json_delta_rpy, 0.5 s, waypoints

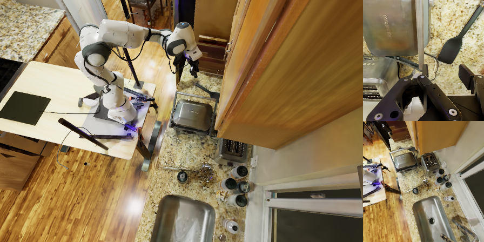R 473 264 388, 30 -8 -95, 3 100 -7, 48. Camera 542 -507 1355, -9 39 -92, 98 22 0

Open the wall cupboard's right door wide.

{"arm": {"position": {"x": 71.7, "y": -5.9, "z": 211.4}, "rotation": {"roll": 3.1, "pitch": -21.2, "yaw": 0.5}, "grip": 0.48}}
